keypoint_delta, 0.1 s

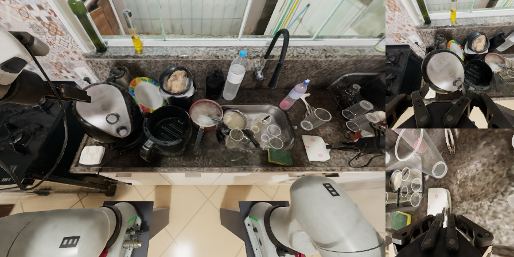R 730 674 261, -31 91 29, 93 35 -11, 9. L -361 319 280, 1 87 49, 100 0 -3, 88. Camera 716, 0 87 49, 100 0 0

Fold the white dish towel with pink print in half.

R499499501510504498493498500
